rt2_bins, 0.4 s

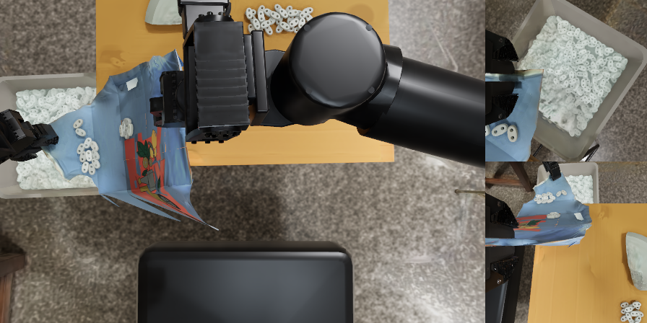R 395 83 290, 1 26 -97, 4 -96 -26, 9. L 379 392 40, -1 -1 -100, 56 -83 0, 9. Camera 307 -5 907, 4 1 -100, -1 -100 -1

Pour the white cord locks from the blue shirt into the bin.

0 127 144 142 128 128 128 255 130 129 120 120 136 127 255
